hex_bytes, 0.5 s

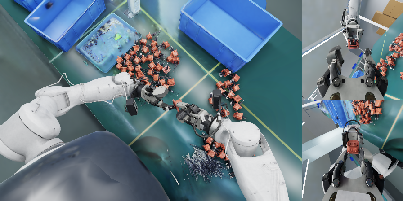R 107 710 155, -67 52 53, 23 83 -52, 37. L 59 742 190, 74 -49 -47, 22 83 -51, 63. Camera 1034, 0 97 25, 100 0 0

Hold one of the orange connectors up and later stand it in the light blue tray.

8027FD7FF800800800FFF7F88159448257F48097C8
